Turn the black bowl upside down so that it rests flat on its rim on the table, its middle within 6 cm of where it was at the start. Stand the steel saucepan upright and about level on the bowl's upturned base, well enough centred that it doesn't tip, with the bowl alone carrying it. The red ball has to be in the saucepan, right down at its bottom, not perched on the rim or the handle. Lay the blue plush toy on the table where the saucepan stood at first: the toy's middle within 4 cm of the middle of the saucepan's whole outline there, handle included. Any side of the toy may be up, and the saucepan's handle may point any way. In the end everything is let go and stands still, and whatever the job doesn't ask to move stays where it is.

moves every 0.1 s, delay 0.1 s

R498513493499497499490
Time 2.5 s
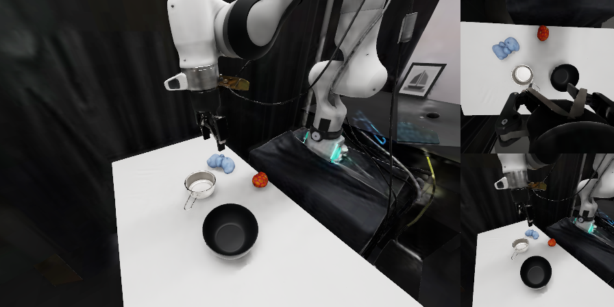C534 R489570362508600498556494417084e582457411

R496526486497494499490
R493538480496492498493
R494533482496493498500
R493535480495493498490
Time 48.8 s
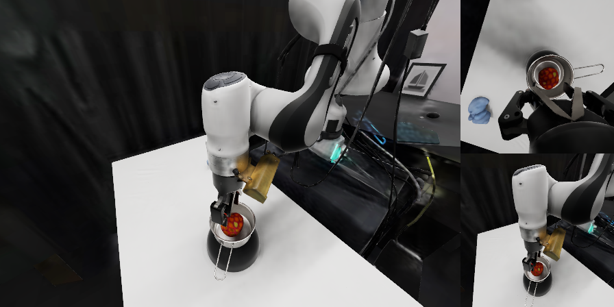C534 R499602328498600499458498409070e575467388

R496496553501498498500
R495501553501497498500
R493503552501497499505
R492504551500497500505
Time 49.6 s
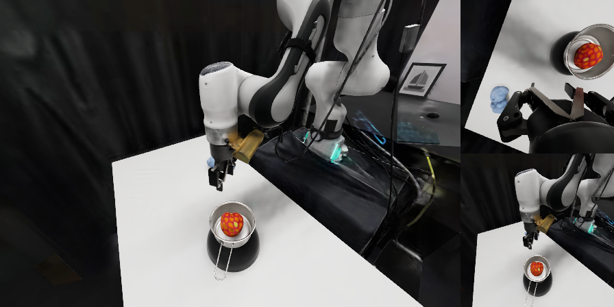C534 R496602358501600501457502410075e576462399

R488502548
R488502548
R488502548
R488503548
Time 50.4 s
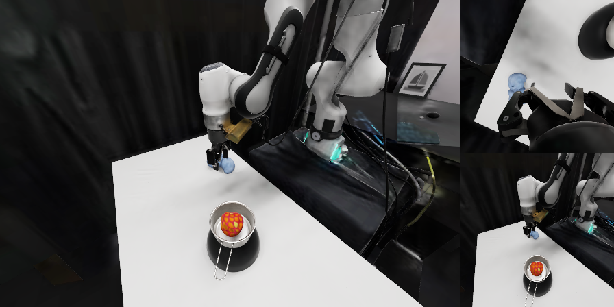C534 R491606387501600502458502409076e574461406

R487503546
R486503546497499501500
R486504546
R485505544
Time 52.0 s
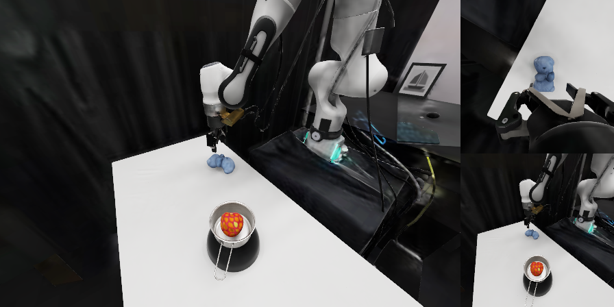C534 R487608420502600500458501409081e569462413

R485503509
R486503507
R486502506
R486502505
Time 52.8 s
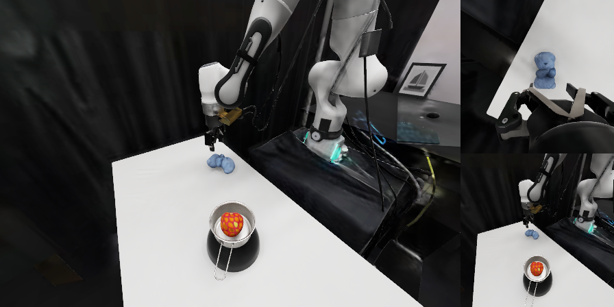C534 R484609422501600500459500409081e568463413

hold
hold
hold
R502498499
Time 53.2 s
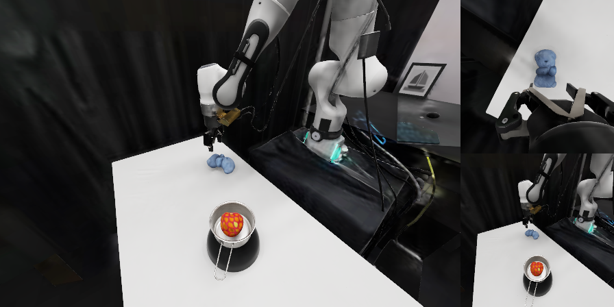C534 R482609423500600500459500409081e566463412

R502498499
R502498499
R502498499
R502498499
R502498499
R502498499
R502498499
R502499499
R502499499
R503500500
R503500500
R502500500
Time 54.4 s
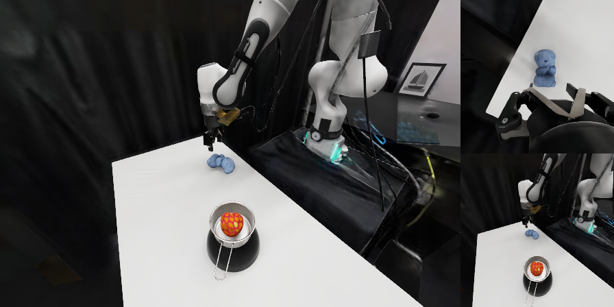C534 R482609423500600500459500409081e567463412

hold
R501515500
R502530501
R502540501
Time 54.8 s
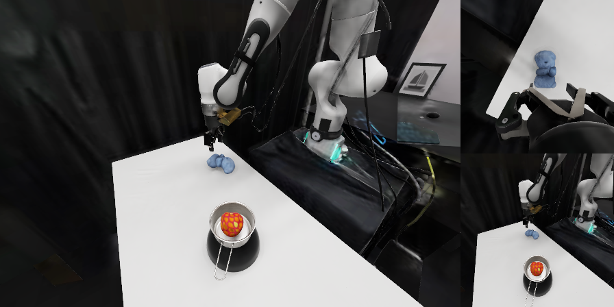C534 R483609422500600499459499409081e566464412

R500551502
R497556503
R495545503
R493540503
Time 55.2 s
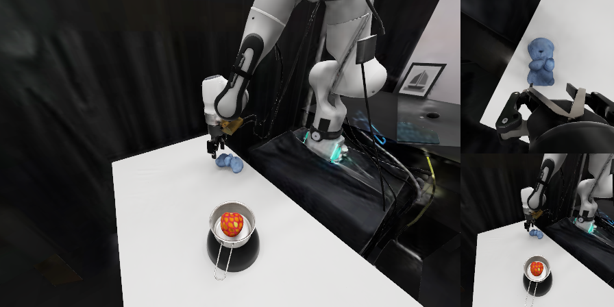C534 R486621422500600499458499409081e560468409

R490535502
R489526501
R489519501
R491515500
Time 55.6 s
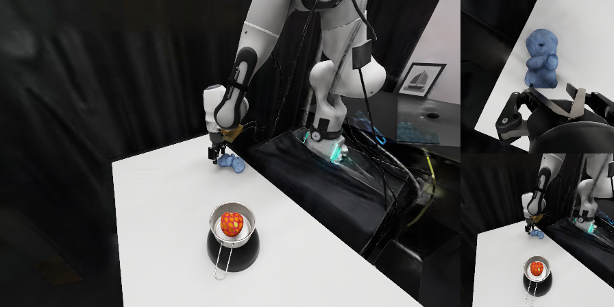C534 R486628423500600500459500409081e555472408

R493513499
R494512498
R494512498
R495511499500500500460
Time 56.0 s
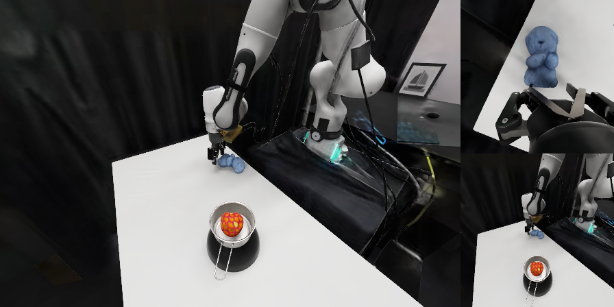C534 R485629423500600500459500409081e554473408

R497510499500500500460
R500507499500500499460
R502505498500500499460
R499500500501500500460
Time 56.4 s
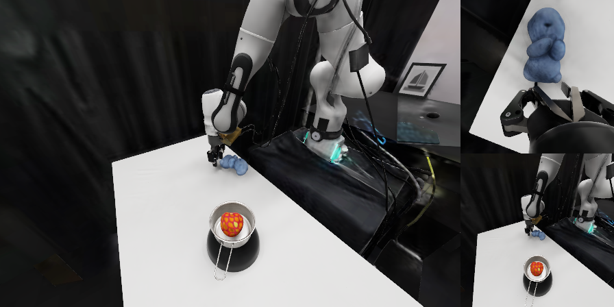C534 R484632423501600500459500409056e551475407

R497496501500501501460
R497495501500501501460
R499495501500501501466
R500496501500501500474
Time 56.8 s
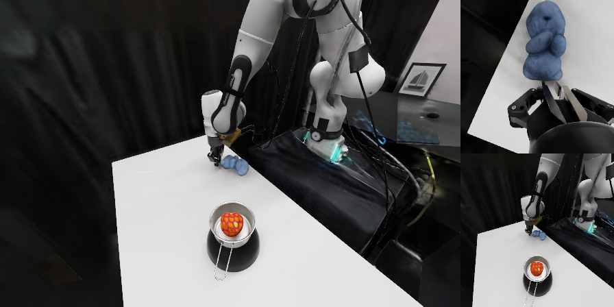C534 R483632422500600500459500409022e551476407

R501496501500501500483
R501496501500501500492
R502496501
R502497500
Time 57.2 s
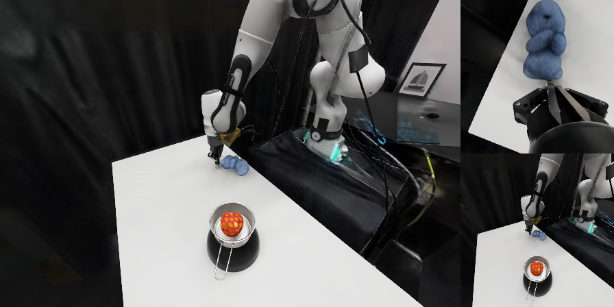C534 R483632423500600500459500409000e551476407

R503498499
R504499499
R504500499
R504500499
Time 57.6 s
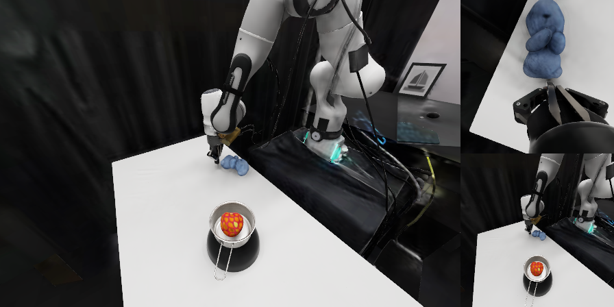C534 R483631423499600500458500409000e551475407

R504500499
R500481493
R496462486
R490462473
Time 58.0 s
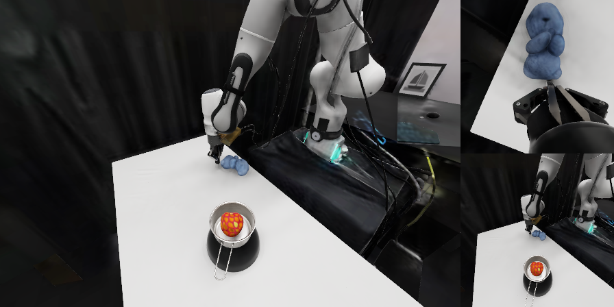C534 R483630422500600500458500409000e553474407

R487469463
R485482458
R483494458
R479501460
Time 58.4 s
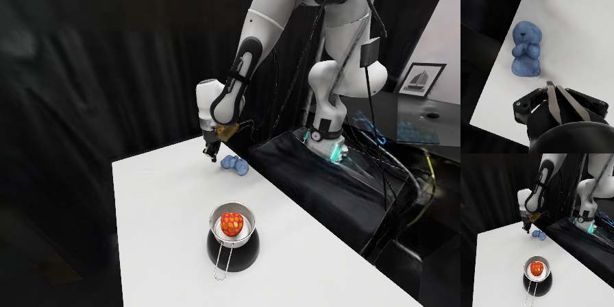C534 R480620411499600498457498410000e559470405

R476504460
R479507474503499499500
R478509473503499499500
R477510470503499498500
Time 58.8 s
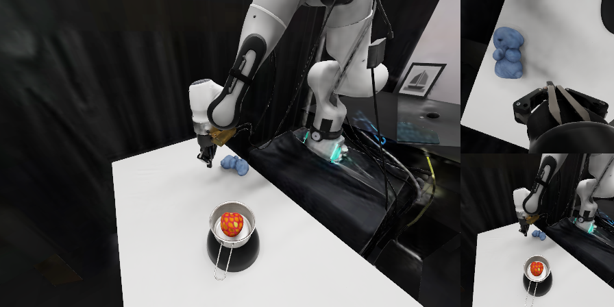C534 R476618398499600498457498410000e559471401

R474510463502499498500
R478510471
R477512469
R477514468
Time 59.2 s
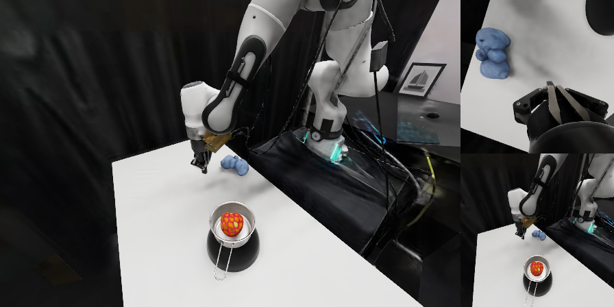C534 R472618389499600498457498410000e558474397

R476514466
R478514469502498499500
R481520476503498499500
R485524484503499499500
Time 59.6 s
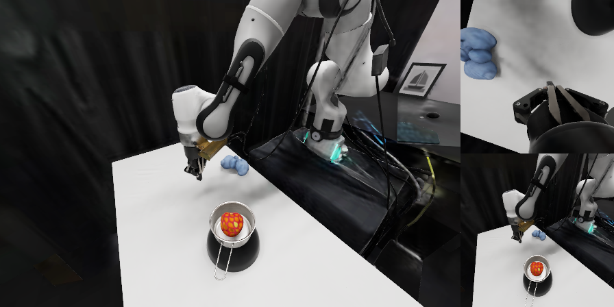C534 R468619379499600498457498410000e556477393

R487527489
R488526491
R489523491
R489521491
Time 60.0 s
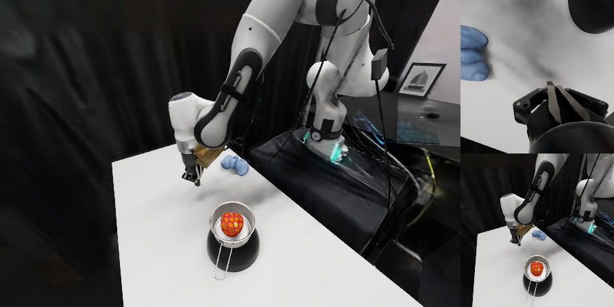C534 R466624376500600499457499409000e554481390

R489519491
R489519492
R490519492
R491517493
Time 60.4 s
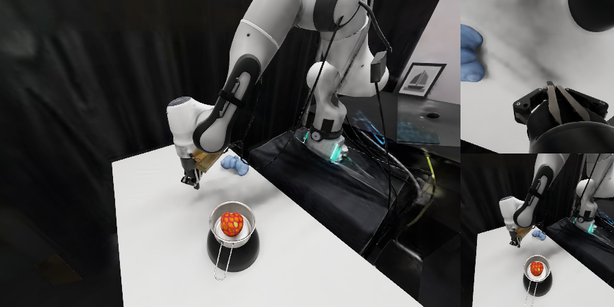C534 R465626375500600500458500409000e552483389

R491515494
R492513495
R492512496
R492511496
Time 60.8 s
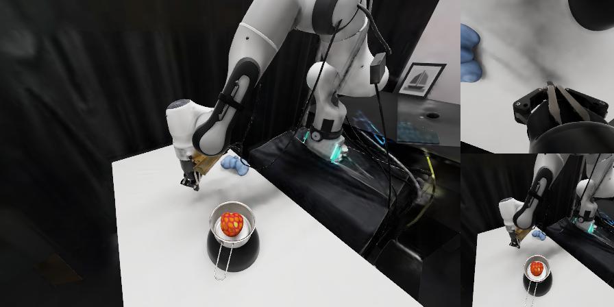C534 R465628374500600501458501409000e551485388

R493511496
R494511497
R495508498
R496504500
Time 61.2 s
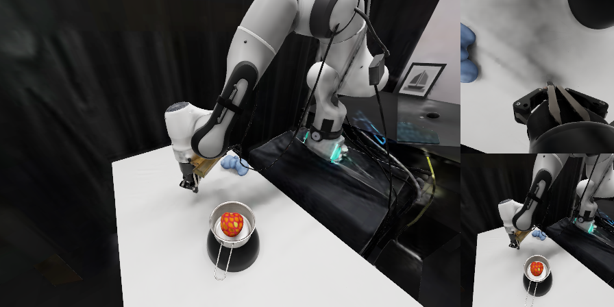C534 R464630373500600500458501409000e550486388

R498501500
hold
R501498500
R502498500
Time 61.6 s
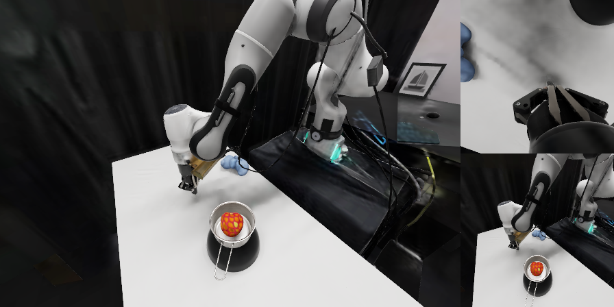C534 R463631373500600500458501409000e549488388

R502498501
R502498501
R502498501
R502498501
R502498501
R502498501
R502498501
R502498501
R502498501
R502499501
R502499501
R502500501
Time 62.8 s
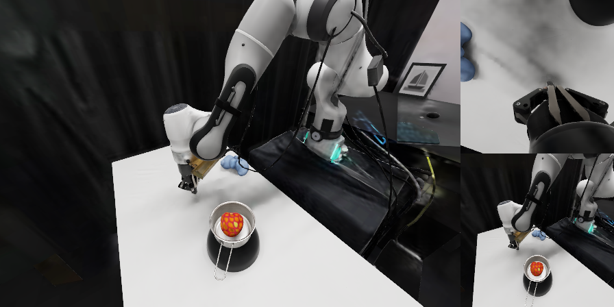C534 R463630373500600500458500409000e549487388

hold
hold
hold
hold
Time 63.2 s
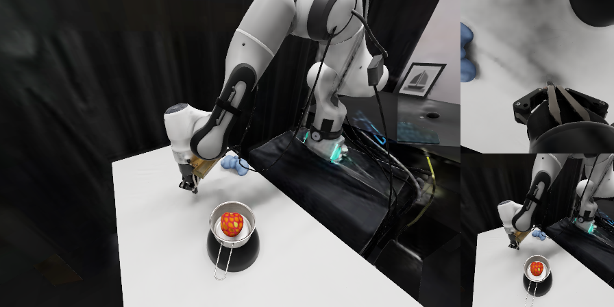C534 R463630373500600500458501409000e549487388

hold
R508495510500500500514
R517490521500500500514
R523486529500500500511
R526482535499500501517
